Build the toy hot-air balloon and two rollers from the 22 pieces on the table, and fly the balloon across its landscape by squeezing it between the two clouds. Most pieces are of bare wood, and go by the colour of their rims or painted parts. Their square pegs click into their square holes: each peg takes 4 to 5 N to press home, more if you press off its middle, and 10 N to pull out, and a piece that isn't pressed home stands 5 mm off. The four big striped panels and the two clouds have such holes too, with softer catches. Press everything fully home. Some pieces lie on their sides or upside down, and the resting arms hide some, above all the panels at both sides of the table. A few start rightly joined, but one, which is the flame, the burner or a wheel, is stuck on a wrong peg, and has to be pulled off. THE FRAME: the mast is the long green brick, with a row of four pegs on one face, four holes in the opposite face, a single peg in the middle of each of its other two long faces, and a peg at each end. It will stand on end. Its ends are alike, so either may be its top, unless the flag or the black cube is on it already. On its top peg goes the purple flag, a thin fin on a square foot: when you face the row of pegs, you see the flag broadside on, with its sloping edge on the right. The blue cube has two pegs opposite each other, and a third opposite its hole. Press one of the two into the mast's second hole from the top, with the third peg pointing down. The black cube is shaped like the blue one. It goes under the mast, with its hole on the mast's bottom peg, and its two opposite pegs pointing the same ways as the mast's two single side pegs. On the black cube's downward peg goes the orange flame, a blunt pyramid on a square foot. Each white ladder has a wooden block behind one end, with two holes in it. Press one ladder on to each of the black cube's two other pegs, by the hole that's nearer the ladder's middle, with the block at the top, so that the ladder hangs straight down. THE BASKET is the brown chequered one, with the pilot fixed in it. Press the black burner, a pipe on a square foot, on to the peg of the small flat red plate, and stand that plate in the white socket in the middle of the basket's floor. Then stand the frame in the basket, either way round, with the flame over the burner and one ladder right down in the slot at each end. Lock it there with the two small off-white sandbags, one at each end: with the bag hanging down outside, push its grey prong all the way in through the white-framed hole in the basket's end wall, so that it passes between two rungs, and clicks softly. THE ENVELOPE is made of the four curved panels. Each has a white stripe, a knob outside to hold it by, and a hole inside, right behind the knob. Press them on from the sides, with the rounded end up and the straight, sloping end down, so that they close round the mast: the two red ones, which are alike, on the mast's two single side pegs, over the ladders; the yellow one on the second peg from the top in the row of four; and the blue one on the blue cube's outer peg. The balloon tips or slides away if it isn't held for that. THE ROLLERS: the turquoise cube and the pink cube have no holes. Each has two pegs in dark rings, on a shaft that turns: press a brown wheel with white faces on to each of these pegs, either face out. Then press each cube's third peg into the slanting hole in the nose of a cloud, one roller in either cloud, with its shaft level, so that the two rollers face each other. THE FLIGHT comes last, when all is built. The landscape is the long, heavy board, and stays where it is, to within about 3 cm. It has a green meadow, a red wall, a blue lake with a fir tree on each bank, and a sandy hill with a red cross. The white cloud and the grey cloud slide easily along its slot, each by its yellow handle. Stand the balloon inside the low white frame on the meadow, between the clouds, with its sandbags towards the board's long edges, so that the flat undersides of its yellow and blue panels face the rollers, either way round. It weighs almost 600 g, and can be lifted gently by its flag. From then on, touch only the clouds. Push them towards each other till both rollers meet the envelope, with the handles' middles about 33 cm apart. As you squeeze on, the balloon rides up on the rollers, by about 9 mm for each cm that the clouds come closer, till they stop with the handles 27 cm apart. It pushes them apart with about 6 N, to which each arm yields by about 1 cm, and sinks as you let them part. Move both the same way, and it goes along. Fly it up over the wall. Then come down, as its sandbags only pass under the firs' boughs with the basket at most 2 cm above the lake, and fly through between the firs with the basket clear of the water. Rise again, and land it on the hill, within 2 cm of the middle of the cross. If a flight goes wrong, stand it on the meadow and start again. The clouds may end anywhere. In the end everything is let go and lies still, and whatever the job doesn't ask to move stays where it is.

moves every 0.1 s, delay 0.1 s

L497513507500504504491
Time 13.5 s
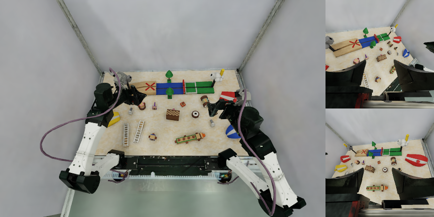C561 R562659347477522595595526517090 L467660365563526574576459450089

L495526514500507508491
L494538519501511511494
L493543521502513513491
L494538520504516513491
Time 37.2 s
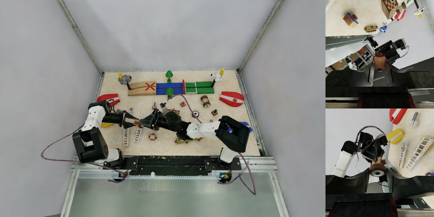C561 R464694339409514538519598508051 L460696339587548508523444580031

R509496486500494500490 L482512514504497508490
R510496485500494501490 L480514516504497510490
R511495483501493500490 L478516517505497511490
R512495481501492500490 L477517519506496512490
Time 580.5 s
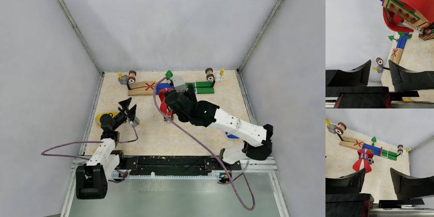C561 R521656357495542591592468520076 L452686367569494572537589472056

R542532486482484476500 L467519498476480486500
R543531486482484477494 L467515498478481486500
R542530485482483477500 L467510498479481486500
R541531485482483477494 L467504498481481486495
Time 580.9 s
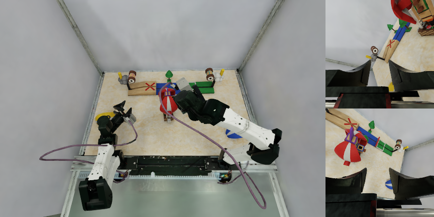C561 R533663355496556583582455535069 L442691366554503584552577463056

R541531485482483477500 L469502497482481486495
R540531485482483477493 L469502496483481486495
R540531485482483477500 L469503495483481486500
R540530484482483478494 L469503495483481487500
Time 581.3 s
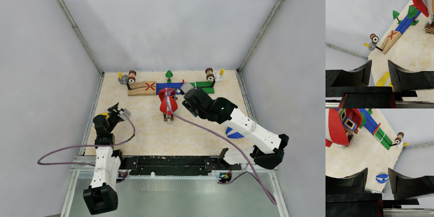C561 R545669353500569573567446551062 L433692365538513592568564463050

R540530484482483478500 L470502495483481487500
R541529484482483479494 L470501494484481487500
R541528484482483479500 L470503494484481487500
R540528484481483479493 L469504494484481487500
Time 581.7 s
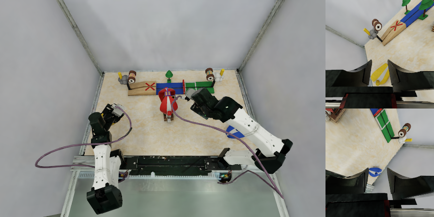C561 R557676351507578562549443566055 L423693364523525594581549468050

R540528484481482479500 L470504494484482487500
R539528484481482480494 L471502494485482488500
R540528484481483480500 L472502494486482488500
R540527484482483480500 L472502494486482488500
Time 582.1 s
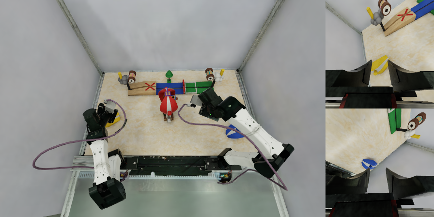C561 R569683348517585551530447579049 L414696362509539591591534476050

R539527485482483480500 L472502494486482488500
R539527485481483480500 L471502494486482489500
R539526485481483481500 L472503494486482489500
R540525486481483481500 L473505494486482489500
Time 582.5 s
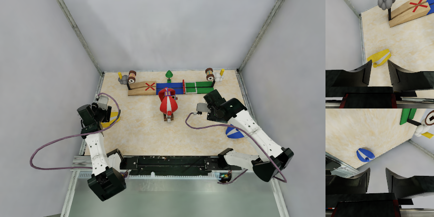C561 R580689345529587540511456589049 L405700360499554584597520488050

R540525486482483480500 L473505494487481490500
R540524487482483480500 L474506494487481490500
R540523489483483480500 L474508494487481490500
R541522491484484479500 L475509495487481490500
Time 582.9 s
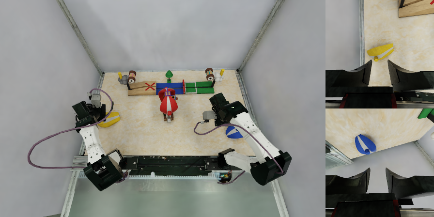C561 R592696341540587529494471596049 L397704358491568573600508504050

R541521492485484479500 L475511495487481490500
R540522493484483479500 L481515497488483491500
R538522494485484480500 L485518498489484492500
R527516497488487484500 L491512500493489495500
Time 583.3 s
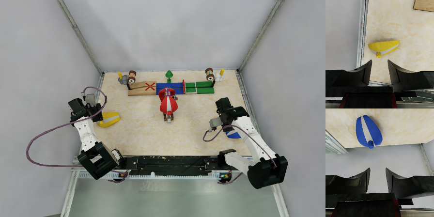C561 R604703338553582521479488597049 L392711357488579560598500520050

R519518498490488486500 L494512502497493498500
R513519500492489488500 L495510504501496501500
R513524497491491489500 L495513505502498502500
R511518496493494492500 L496513504
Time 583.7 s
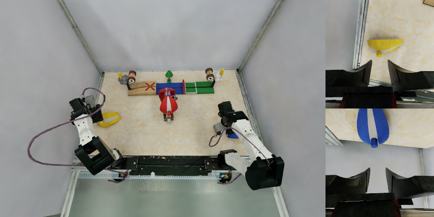C561 R609709338560578520469499595049 L391715356487582556597498526050

R507515497496496495500 L497508505
R504515497497497496500 L496502506502500502500
R504518495497498497500 L496501506502500502500
R503518494496499498500 L497502505
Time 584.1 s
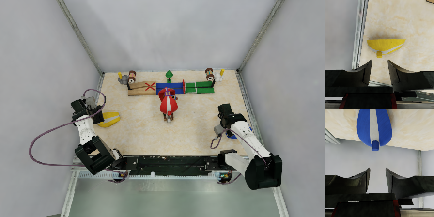C561 R610712338562576521467501594049 L391717356486582556597498526050

R503517495497499498500 L498502504
R503516494497499498500 L498502504
R503518493496499498500 L498502504
R503515493496499498500 L498502504
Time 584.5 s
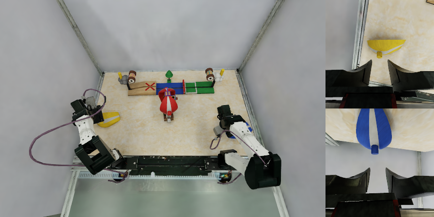C561 R610714339562576522466500594049 L391717356486582556597498526050

R503512493496500498500 L498502504
R503509493496500499500 L498502504
R503508492496500499500 L498502504
R503508491496500499500 L499502503
